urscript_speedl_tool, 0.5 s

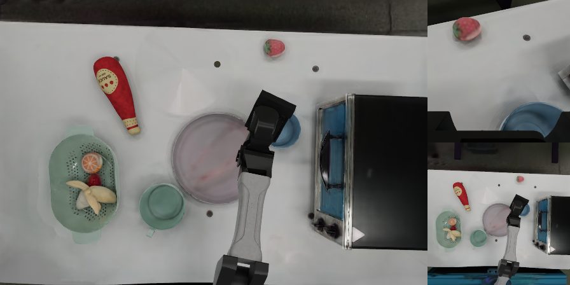R 175 1013 83, 37 72 59, 89 -9 -44, 44. Camera 1046, 2 100 2, 100 -2 0

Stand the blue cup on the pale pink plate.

speedl(in_tool([-0.001, 0.000, 0.001, 0.00, 0.00, 0.01]), a=5)
rq_move(255)
